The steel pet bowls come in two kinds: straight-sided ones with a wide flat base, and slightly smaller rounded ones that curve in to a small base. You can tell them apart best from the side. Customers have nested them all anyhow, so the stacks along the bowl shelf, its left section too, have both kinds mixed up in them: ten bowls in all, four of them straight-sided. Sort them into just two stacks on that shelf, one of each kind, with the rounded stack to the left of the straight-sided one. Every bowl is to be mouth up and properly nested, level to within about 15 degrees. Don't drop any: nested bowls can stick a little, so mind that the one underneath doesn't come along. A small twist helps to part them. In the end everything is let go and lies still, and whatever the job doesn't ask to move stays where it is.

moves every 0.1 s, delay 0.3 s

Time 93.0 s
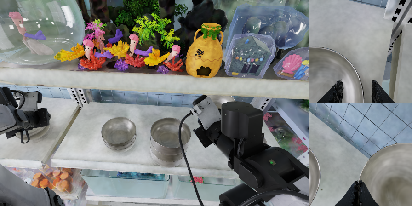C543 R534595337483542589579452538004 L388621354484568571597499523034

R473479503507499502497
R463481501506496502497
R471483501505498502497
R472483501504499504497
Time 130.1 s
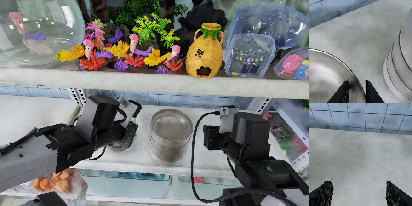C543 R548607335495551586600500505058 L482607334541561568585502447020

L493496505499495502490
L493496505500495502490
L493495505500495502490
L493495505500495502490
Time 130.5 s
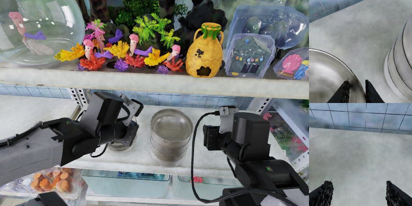C543 R548608335495551586600500505058 L482608335539565565585502447020

L493496505500495502490
L494496505500496502490
L496496505501497501490
L497496504
L498497502
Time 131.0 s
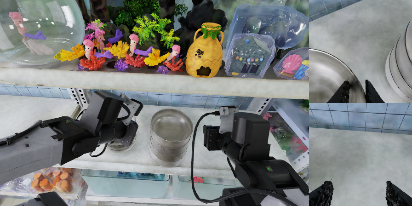C543 R548608335495551586600500505058 L482608335537566565586502449020

L499498501
hold
hold
hold
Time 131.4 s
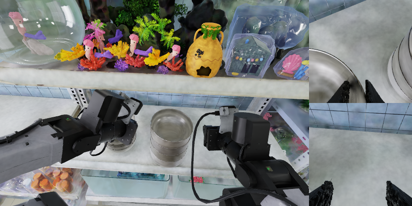C543 R548608335495551586600500505058 L481607335536566566587503450020

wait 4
L501499500501500500519
L501499500501500500519
L500499500500500500516
hold
L498500494
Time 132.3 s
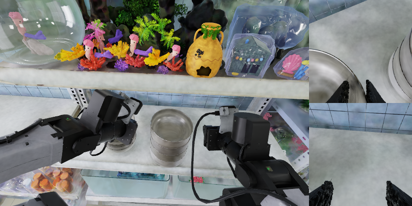C543 R548608335495551586600500505058 L481607336535566566587503451029

L496499489
L492495484
L489496480
L487496475496501502500
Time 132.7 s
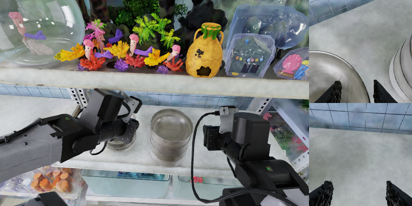C543 R548608335495551586600500505058 L481605336535565568587504451037

L486495473495500503500
L483492467494500503500
L480492463494500503500
L476498462494498503500
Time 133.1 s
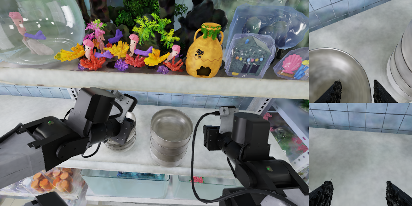C543 R548608335495551586600500505058 L478599332537562570587503451037

L474505463493497503500
L466510475492491502510
L459511486493485501510
L453514494494482500513
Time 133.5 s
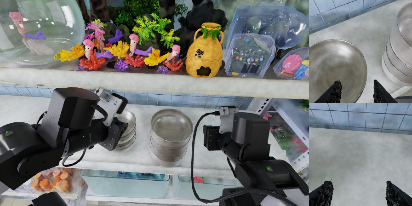C543 R548608335495551586600500505058 L473591323538559571587503451037

L450516497496480499507
L461519496496485500500
L468528496495489500507
L470536498494491501507
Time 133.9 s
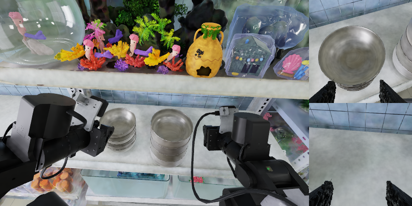C543 R548608335495551586600500505058 L461589320527557577594501466051

L474536499494492501500
L479534504497494500500
L485531509500496499500
L486530513501495499500
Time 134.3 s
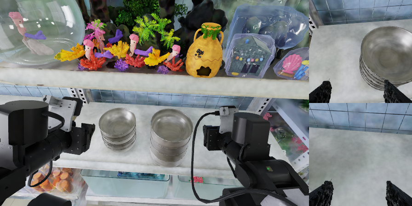C543 R548608335495551586600500505058 L446591321510555583599500488059

L492520512502498499500
L497515514504500499500
L498514514504500499500
L498518513502499499500
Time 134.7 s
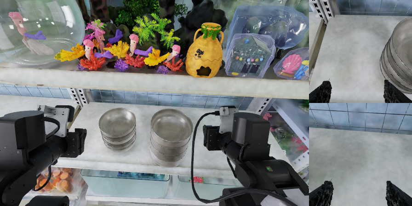C543 R548608335495551586600500505058 L438600322500556583600501500059

L499517512
L498516511500499499500
L497517510500498499500
L496518508
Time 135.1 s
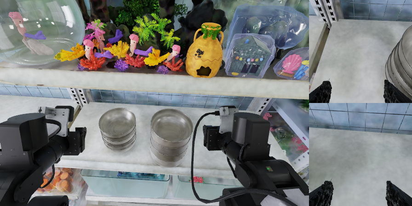C543 R548608335495551586600500505058 L436601325498552586600501502059

L495518508500497499500
L495518507499497499500
L497516505
L498514503498498498500
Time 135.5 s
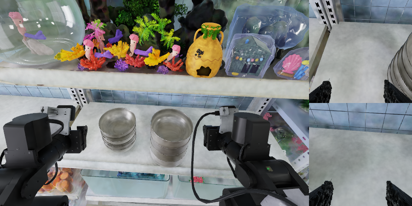C543 R548608335495551586600500505058 L436603328497550587600501503059

L499514501498499498500
L499515501497499498500
L499516500497499498500
L499516500497499498500
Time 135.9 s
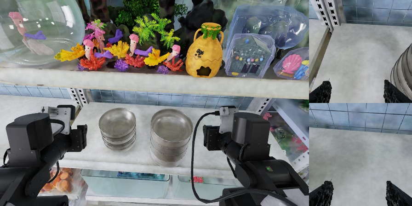C543 R548608335495551586600500505058 L435603329496549587600501504059

L499514499497499499500
L500507500
L501502501
hold
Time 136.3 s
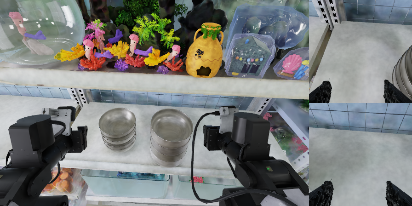C543 R548608335495551586600500505058 L435606329495550587600500505059

hold
hold
hold
hold
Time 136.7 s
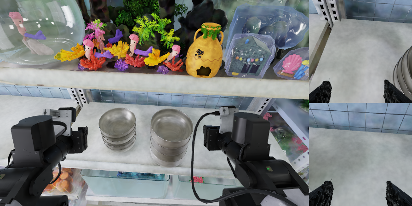C543 R548608335495551586600500505058 L435607330495550586600499506059

hold
hold
hold
hold
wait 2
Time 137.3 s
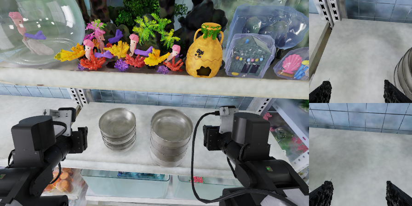C543 R548608335495551586600500505058 L434607330495550586600500506059

hold
hold
hold
hold
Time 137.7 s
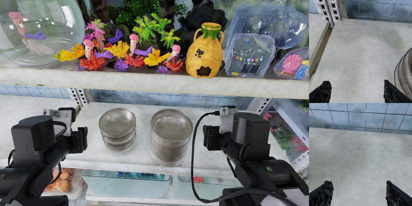C543 R548608335495551586600500505058 L434607330495550586600500506059

done
